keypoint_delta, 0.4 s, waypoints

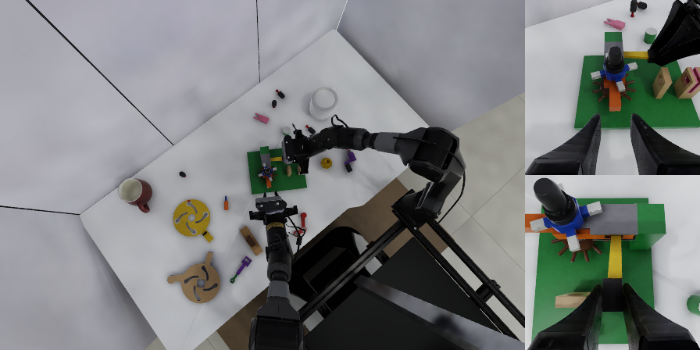R 85 952 250, -51 86 -6, -13 -1 99, 18. L 26 923 116, -9 62 78, 99 -1 12, 28. Camera 1022, 0 98 20, 100 0 0

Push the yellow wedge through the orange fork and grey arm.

R483497499496498514500499485 L500500500505500501496500500
